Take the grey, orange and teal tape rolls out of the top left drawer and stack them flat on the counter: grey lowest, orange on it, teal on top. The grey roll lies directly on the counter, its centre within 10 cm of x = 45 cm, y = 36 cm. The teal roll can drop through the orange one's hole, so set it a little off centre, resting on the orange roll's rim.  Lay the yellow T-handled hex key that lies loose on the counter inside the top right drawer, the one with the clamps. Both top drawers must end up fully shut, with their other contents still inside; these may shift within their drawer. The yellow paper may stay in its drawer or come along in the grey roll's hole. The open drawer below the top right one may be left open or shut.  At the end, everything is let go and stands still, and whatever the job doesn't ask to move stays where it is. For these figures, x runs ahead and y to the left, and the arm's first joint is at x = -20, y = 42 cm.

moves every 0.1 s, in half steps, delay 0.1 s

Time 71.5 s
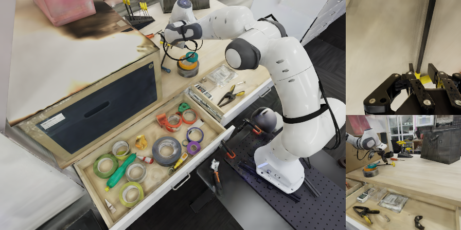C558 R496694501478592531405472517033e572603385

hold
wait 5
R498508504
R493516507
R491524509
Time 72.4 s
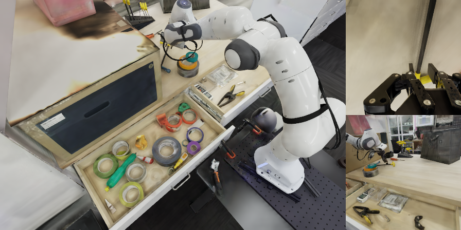C558 R496694502479592532405473517033e571604385

R491528511498498498500
R490530513
R490530513
R495522509
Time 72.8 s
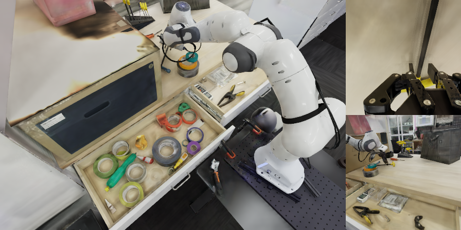C558 R495698503479592532405473516033e571608386

R499512506
R502504504
R504502500
R506502499
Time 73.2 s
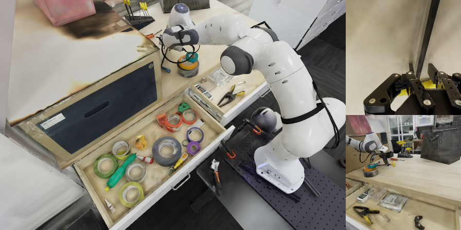C558 R494700504479592533405472516033e570611387

R506502499
R506502499
R504500498
R502500498498498500467
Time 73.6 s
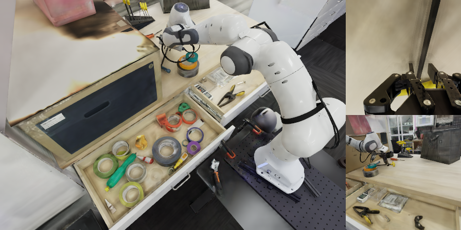C558 R494700504479593531405473516033e570612387

R500500498498498500467
R500500498500498500469
R498500500500500500479
R498500498500500502490
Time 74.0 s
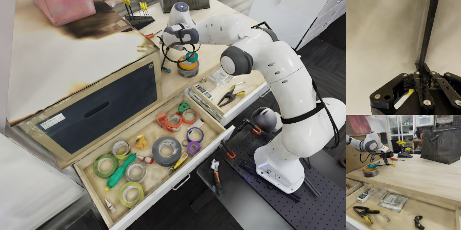C558 R495700504480593531405474516010e570612387

R498500498500500502490
R498500498500500502490
hold
hold
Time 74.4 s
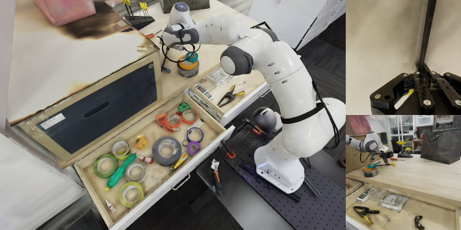C558 R495700504480593531405474516010e570612388

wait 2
R498490498
R498480498
R506448497
R515414496
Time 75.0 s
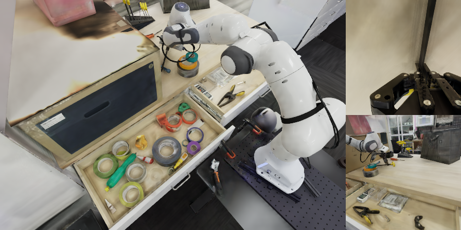C558 R494700504479593530405473516010e571611388

R531376493
R546352485
R563360475496502496490
R572380468495506493490
